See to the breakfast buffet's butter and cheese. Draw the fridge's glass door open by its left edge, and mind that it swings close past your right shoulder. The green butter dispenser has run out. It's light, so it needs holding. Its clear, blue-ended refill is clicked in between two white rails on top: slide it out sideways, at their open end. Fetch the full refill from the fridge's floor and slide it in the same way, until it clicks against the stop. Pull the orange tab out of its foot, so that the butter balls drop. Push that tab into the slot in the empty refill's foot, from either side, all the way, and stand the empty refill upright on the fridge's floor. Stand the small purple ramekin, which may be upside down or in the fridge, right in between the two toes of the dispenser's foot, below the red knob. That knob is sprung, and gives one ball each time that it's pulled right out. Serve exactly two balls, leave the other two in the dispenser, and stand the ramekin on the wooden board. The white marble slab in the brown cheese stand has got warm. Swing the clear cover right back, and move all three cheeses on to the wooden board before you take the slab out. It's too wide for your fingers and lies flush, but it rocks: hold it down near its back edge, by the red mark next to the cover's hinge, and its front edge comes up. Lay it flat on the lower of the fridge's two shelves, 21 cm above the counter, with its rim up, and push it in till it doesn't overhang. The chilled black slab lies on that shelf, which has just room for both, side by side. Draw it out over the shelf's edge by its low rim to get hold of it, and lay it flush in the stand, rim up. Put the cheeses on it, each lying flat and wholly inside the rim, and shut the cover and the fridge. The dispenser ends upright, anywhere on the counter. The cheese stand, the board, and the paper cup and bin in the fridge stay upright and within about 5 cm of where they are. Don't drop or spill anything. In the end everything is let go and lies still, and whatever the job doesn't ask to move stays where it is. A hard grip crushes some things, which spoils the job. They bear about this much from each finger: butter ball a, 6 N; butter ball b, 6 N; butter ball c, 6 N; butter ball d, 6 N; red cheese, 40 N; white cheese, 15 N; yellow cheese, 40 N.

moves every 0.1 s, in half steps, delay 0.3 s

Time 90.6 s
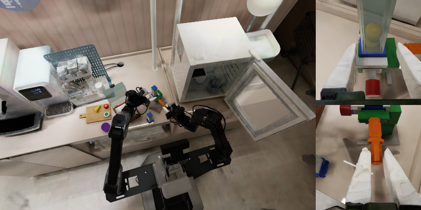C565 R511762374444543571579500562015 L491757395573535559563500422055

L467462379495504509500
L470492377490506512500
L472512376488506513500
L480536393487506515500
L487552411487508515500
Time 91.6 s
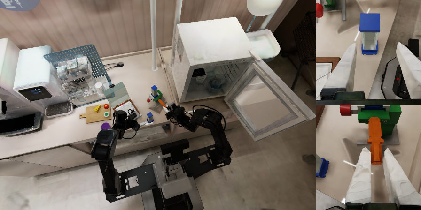C565 R511762374444543571579500562015 L477759349569555547556501417055

L507506506
L506498502
L506498500
L504498499
L504498499
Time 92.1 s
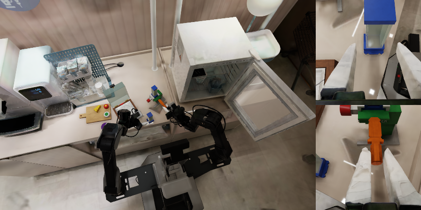C565 R511762374444543571579500562015 L479768353569558544554499416055

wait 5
L507508506
L514516510502498501500
L527534516
L535546516
L535548516
L529542516
L516524511500500500494
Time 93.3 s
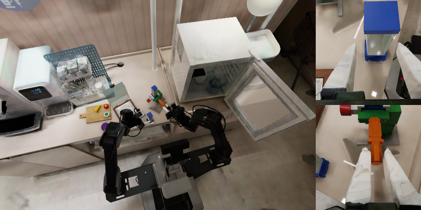C565 R511762374444543571579500562015 L483772356569557546555501416055

L506512502500500500494
L500502500500500500495
hold
hold
hold
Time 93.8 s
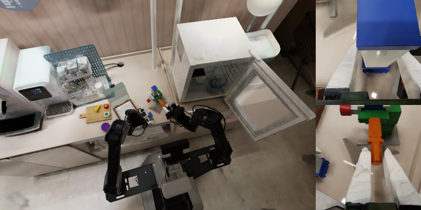C565 R511762374444543571579500562015 L488778358569557545554501416050

L501502498498500499461
L500500500498500499461
L500500500500500500475
L500500500500500500481
L500500500500500500481
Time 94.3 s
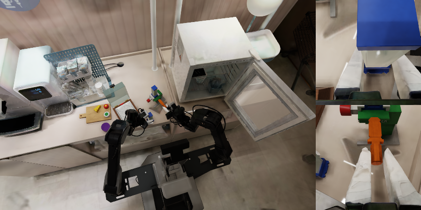C565 R511762374444543571579500562015 L488778358569557545554501416036

L500500500500500500481
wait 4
R497500487 L500480500
R495500472502498501490 L499460502
R490500433500494500490 L496416501500486500490
R489500406500492500490 L494378507504474499490
R483498383500490500490 L501382502507480498490
R484500379500492500490 L504410499506484500490
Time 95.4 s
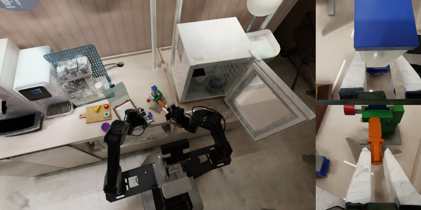C565 R510762371444542571579499562015 L487775357567559545557498418030

R482500377500490500490 L502454499502490501490
R482498377500490500490 L505478497
R479498426501492498490 L502490501
R474500474501492498490 L502494501
R480502511 L501494502
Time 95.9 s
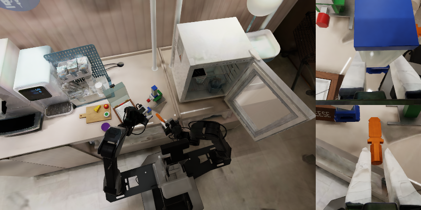C565 R507761344441541569576500565015 L486757358559559555569500427030

R485504517 L501494502
R494506513 L501494502
R500508506 L502496501
R501506502
R501506502
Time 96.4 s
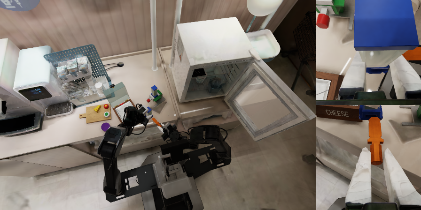C565 R502760339437541567573501568015 L486756358559559555568500427030

R501506502
R501506502
R501506502
R501504502
hold
hold
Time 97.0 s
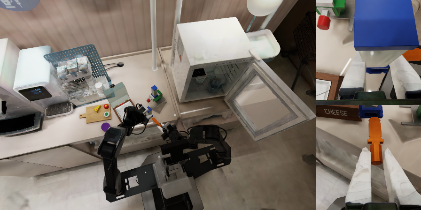C565 R502760339438541567573500568015 L486756358559558556568500427030

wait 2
R498500499498500499490
R496498499497500497490
R494494498495500496490
R490488499492498498490
R489486503
R490490507
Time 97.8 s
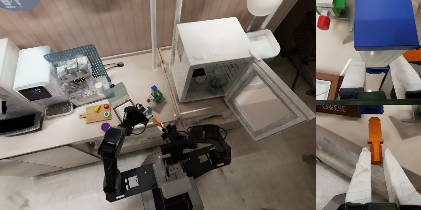C565 R502762339439544566573499568015 L486756358559558556568500427030

R489494509
R489498509
R491498510
R492502508
R495500505
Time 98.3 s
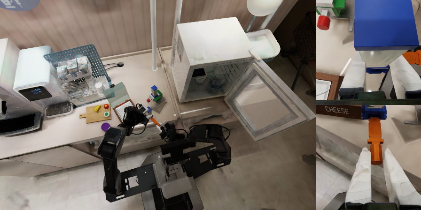C565 R499760340438546564572501569015 L486756358559558556568500427030

hold
hold
hold
R497500503
R494500507
